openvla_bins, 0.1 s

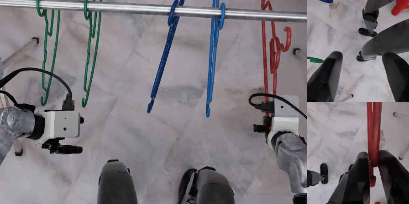R 264 39 985, 2 -40 92, 100 2 -1, 7. L -158 68 926, 61 19 77, -1 97 -23, 49. Camera 1706, 0 -20 -98

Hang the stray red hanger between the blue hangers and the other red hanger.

128 127 127 128 128 129 0 128 128 128 128 128 128 179
